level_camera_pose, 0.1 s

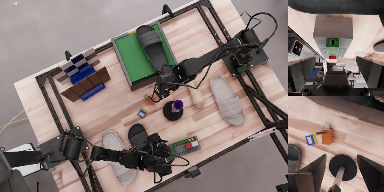R 113 1253 259, -29 95 -11, 71 29 64, 48. L 128 1305 -18, 71 67 22, -34 5 94, 79. Camera 1386, 1 98 18, 100 -1 0
R528813315471595489571529564048 L532826245571567522466505594079

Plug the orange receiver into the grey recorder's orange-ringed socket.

R520823307488599499577510563046 L533827243569569523469500595080
